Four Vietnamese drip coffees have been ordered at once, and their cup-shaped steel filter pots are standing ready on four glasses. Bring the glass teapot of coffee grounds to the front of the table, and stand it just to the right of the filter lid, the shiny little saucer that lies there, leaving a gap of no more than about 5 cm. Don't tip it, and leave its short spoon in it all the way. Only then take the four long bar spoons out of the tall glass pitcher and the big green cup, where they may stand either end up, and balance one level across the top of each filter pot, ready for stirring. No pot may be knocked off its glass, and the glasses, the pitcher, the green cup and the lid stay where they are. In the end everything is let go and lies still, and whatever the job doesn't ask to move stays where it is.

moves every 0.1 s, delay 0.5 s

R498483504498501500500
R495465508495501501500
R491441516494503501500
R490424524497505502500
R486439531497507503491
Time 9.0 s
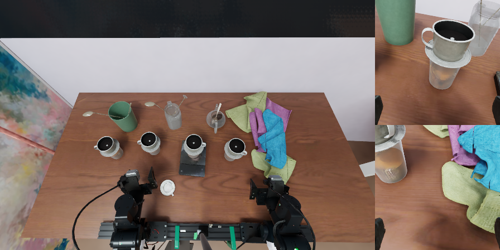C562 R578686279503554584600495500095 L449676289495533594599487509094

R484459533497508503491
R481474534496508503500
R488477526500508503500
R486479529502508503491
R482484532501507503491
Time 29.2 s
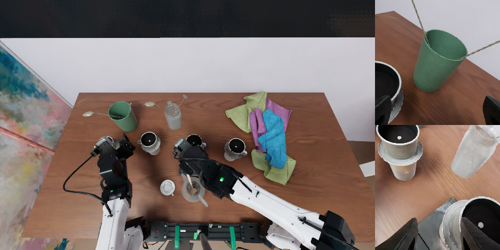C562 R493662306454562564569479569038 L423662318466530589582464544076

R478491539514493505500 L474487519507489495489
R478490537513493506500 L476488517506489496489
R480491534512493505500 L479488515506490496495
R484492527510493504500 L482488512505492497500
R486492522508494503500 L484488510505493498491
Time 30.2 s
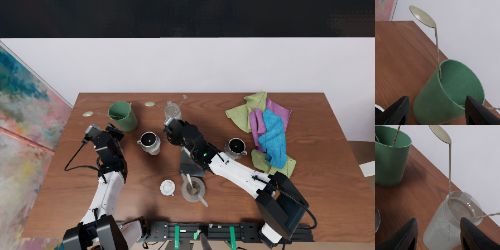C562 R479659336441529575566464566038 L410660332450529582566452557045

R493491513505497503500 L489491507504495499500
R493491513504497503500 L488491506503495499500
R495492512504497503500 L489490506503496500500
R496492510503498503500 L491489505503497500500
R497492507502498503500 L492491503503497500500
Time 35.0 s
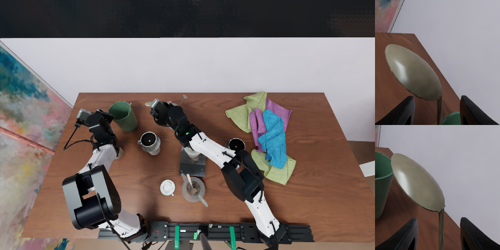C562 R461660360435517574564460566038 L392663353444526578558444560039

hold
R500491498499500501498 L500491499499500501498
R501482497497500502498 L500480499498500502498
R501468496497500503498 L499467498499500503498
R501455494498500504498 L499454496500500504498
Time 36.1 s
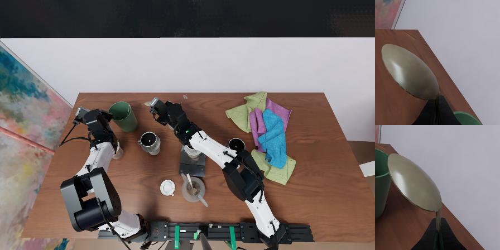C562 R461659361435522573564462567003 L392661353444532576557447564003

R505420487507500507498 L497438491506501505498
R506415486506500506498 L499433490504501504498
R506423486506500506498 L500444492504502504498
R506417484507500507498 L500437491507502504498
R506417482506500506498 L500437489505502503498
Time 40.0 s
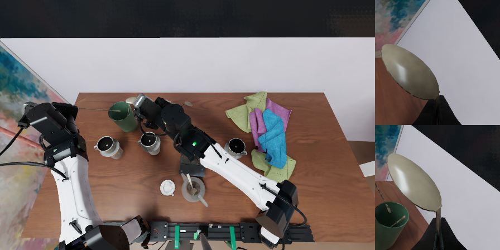C562 R461614332431508572561453564003 L386620331441528576546434560003

R508498466509499494498 L502515479506498490498
R513503471511499491498 L504518481507498489498
R517511472512499487498 L504524480507498487498
R516514471512498486498 L503526479507497487498
R517518476513497484498 L504529481509497485498
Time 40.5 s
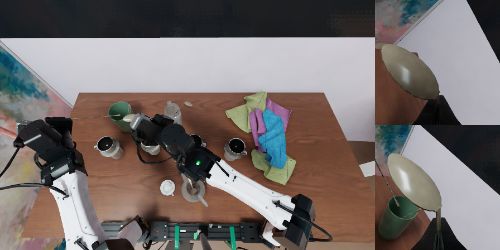C562 R461615317429508570555445562003 L385623320440529575536426557003

R521524483515497482498 L505532482510497484498
R518519491512498485498 L505529487508497486498
R518522497512498484498 L506531491508497486498
R520526501512497483498 L506533493509497485498
R519524501511497485498 L505533493507497486498
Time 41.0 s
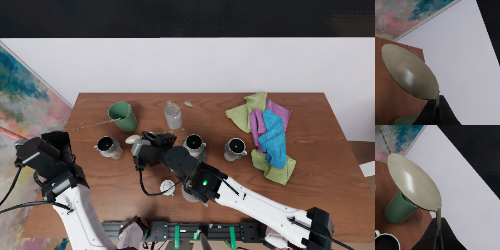C562 R464620304427511568544432559003 L384629311440530574523418552003

R520526504511497484498 L506536496507496485498
R521528505511496483498 L507538498509496485498
R519524505510496485498 L507536498507496486498
R519526505511495484498 L508540500507496485498
R520528505511494483498 L508541502508495485498
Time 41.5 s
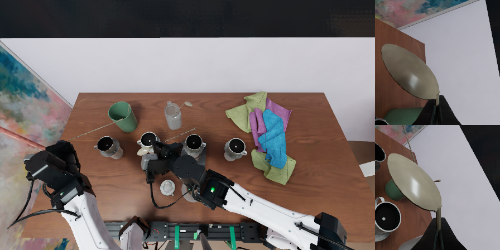C562 R471631301429519568527418551003 L385638306441532574508411544003

R518525503510495484498 L507541501507495485498
R518527504511495483498 L508547502505495484498
R519529504511494482498 L508549503505495484498
R519527505510495484498 L507546502503496486498
R517527504509495485498 L506543500501496488498
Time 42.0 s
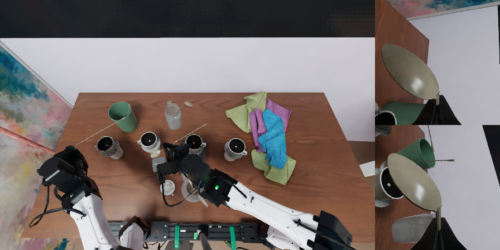C562 R478643304432528568508411544003 L386648305442532575494407535003

R514526503508495487498 L505536499501496491498
R513528502507495487498 L505533498501497492498
R510525502506496489498 L504530497499497493498
R507524500504496492498 L504529497499498494498
R505526500502497494498 L504527498499498495498
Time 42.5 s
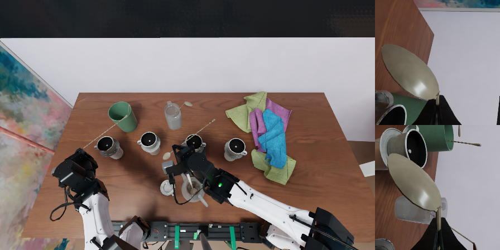C562 R485655307437535569487407536003 L388660307444533576480406526003

R504527499500497495498 L505528497498498495498
R503526499499498495498 L505527497497499495498
R503523499500498496498 L505524497498499496498
R503521499500498496498 L505523497498499496498
R504522499499498496498 L505524497498499496498
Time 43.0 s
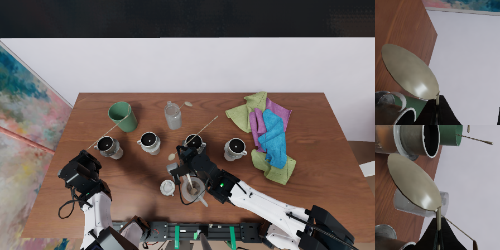C562 R488660308438536570477407528003 L388665307443533576476406523003

R504522499499498496498 L505525497498499496498
R504518499500498497498 L505523497498499496498
R504516498500498497498 L505521496497499495498
R503514498500498497498 L505517497498499496498
R503513499499498497498 L505516497498499496498
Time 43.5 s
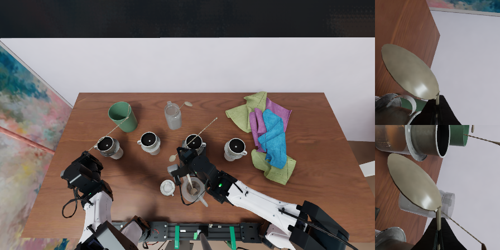C562 R489665308439537570476407528003 L388669307443533575475406523003

R503513499499498497498 L505516497498499496498
R503512499499498497498 L505516497498499496498
R502510499500498497498 L505514497498499497498
R501506499 L502508498
R501502499 L500503499
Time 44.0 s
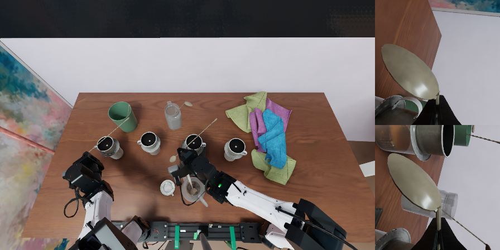C562 R489667308439536570476407527003 L388671307444534575474406523003

hold
hold
hold
hold
R500499500500501500536 L501500500500500500536
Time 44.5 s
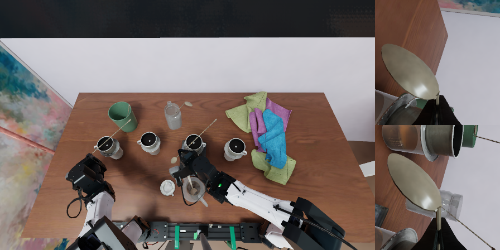C562 R489670308438539569473408527003 L389674306444537574471407524003

R500499500500501500536 L501500500500500500536
R500499500500501500521 L500500500500500500522
hold
hold
hold
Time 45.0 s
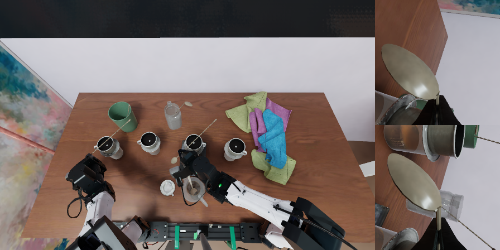C562 R490671308438539568472408527010 L389675306444537574471407524009

R509494491 L508495490
R519488482 L515491480
R521477484498505506500 L520482481498503505500
R515466490497508513500 L520473490498506511500
R507466501493512518500 L518475501494509516500
R503471508490514519500 L517480507491511519500
